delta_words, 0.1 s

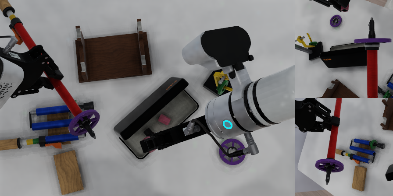R 8 712 117, -64 76 -11, 69 63 35, 14. L -155 721 225, 49 87 9, -66 43 -61, 15. Camera 924, 0 97 26, 100 0 0

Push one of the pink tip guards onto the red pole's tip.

R left 17 up 26 near 20 tipnear 7 cw 1 tipleft 6 close 14 L right 0 close 15
